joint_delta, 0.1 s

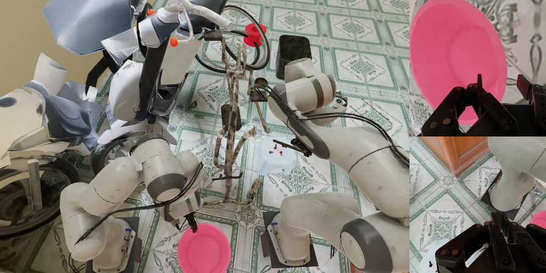R joints 2 -38 9 -140 -9 70 -27, 199 -400 671, -50 -28 -82, -53 85 3, 12. L joints -65 47 -6 -135 -92 154 88, 54 50 128, -47 -15 -87, 79 37 -49, 58. Camera -183 11 1424, 53 -3 -85, -4 -100 1

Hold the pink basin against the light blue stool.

R500500500500500500500488 L493542497536482513514499
